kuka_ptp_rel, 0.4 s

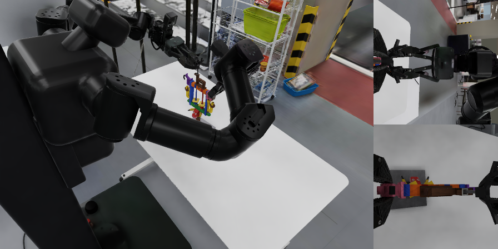R joints -68 -40 59 -107 -12 55 76, 468 -57 251, -4 50 -86, 100 8 0, 18. L joints -82 65 -93 -104 71 -3 -43, 462 53 335, 9 -96 -25, -100 -9 0, 11. Camera -163 -689 924, 45 57 -69, 79 -61 1

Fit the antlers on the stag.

R: GRIP(0.0)
L: PTP_REL {A1 0.66, A2 -0.23, A3 -0.30, A4 0.48, A5 -0.49, A6 -0.90, A7 0.05}
L: GRIP(0.0)
